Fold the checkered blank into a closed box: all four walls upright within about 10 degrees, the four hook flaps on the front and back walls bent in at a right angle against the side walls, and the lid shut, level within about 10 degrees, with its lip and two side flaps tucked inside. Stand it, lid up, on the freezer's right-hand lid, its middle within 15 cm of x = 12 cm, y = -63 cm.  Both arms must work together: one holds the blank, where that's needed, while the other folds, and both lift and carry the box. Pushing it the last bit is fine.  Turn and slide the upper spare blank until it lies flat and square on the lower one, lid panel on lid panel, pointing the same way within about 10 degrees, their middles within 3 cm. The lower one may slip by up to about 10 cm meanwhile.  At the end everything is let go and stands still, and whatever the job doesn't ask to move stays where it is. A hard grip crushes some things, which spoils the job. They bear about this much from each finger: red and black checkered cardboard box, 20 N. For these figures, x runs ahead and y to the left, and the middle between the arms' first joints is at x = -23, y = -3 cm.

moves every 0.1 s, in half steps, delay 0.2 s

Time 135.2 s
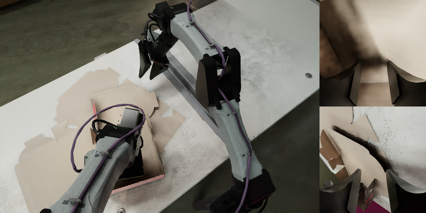C562 R486658364440578484574562525043 L481672287483599498481499598043

R511504501489498508500 L494510478489500503500
R508504507492496510500 L492510477490498501500
R513504498489496508500 L492510477490498501500
R511502497490496506500 L492510477490500501500
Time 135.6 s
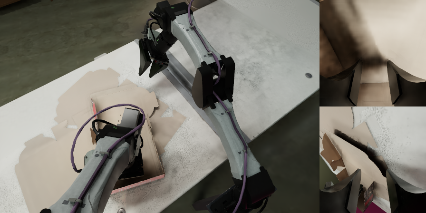C562 R485659366438577484573564525043 L481672287483599498481499598043

R507500499493496505500 L492510477490500501500
R506500501494496506500 L492510477490500501500
R506500501495496504500 L492510477490500501500
R506500501495496504500 L494510478490500501500
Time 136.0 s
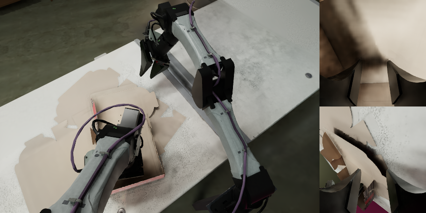C562 R486659366437576482572565524043 L481672287483599498481499598043

R505500503 L494510478490500501500
L494510478490500501500
L494510478490500501500
L494510478490500501500
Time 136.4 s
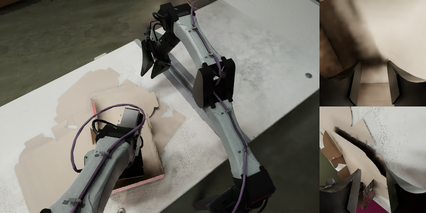C562 R487659366436574481571567523043 L481672287483599498481499598043

L494510478490500501500
R492512498500500500460 L492510477490500501500
R487524495500500500460 L492510477490500501500
R481534494500500500476 L494510478490500501500
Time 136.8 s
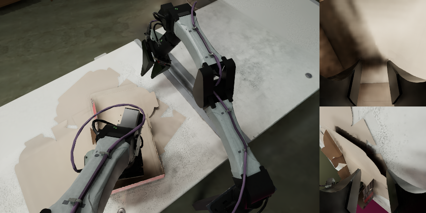C562 R487659366435574481570567523034 L481672287483599498481499598043

R478540495 L494510478490500501500
R472540493 L494510478490500501500
R467522498510502503500 L494510478490500501500
R458480527527502508500 L494510478490500501500
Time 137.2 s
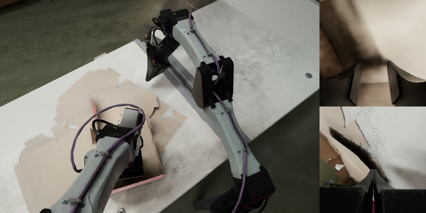C562 R487667363438574475572567518000 L481672287483599498481499598043

R463468534530500508500 L494510478490500501500
R471474523523502504500 L492510477490500501500
R477478517518502501500 L492510477490500501500
R479484513516504500500 L494510478490500501500
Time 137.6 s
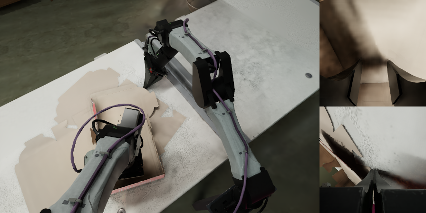C562 R484672361436573475570568519000 L481672287483599498481499598043

R475488511516502500500 L494510478490500501500
R477492508514502499500 L494510478490500501500
R479492509514500499500 L492510477490500501500
R483492509515500497500 L494510478490500501500
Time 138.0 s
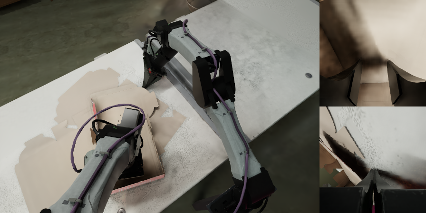C562 R483672361435572476570569518000 L481672287483599498481499598043

R483492509515500497500 L494510478490500501500
R483492509514500496500 L494510478490500501500
R483492509514500496500 L494510478490500501500
R483492509514500496500 L494510478490500501500
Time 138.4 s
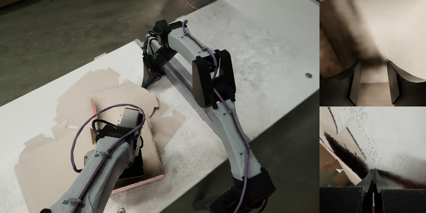C562 R483672361435572476570569519000 L481672287483599498481499598043

R486492508513500498500 L494510478490500501500
R490492506510500499500 L494510478490500501500
R495492504 L494510478490500501500
R499492502 L494510478490498501500
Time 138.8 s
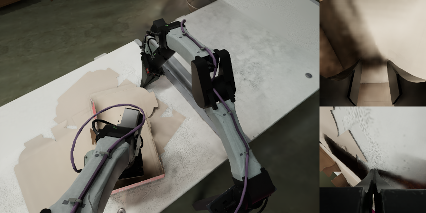C562 R481672362436574480570567522000 L481672287483599498481499598043

R500492500 L494510478490500501500
R503492499 L494510478490500501500
R503492499 L494510478490500501500
R503494499 L494510478490498501500
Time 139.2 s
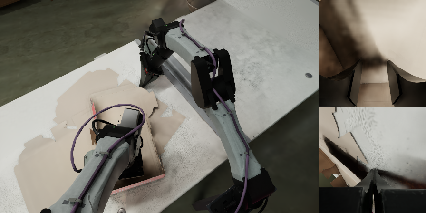C562 R480672363436574481571567523000 L481672287483599498481499598043

R502494501 L494510478490498501500
R502494501 L494510478490500501500
R502494501 L494510478490498501500
R501494503 L494510478490498501500
R499494502 L494510478490498501500
R501494503 L494510478490500501500
R500494500 L494510478490500501500
R499494502 L494510478490498501500
R499494502 L494510478490498501500
R500496500 L494510478490498501500
R500496500 L494510478490498501500
R481494496497500501500 L494510478490500501500
R460492489495498502500 L494510478490498501500
R455494486 L494510478490498501500
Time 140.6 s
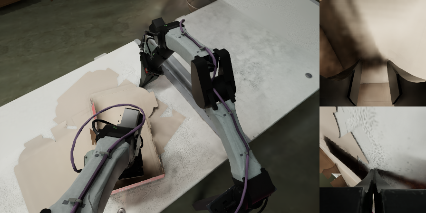C562 R480672363436574481571567523000 L481672287483599498481499598043

R457518474489498499500 L494510478490498501500
R478538465482498492500 L494510478490500501500
R494534469481500489500 L494510478490498501500
R507514474484502491500 L494510478490498501500
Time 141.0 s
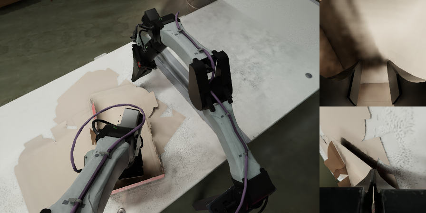C562 R473663364433573485567568529000 L481672287483599498481499598043

R513502473484502491500 L494510478490498501500
R520474456484502491500 L494510478490500501500
R524436445488502493500 L494510478490498501500
R527414431493500496500 L494510478490498501500
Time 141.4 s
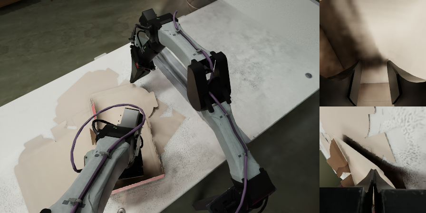C562 R473662361434573482568568526000 L481672287483599498481499598043

R526408425 L494510478490500501500
R524432420 L494510478490500501500
R521460422 L494510478490498501500
R512490445 L494510478490498501500
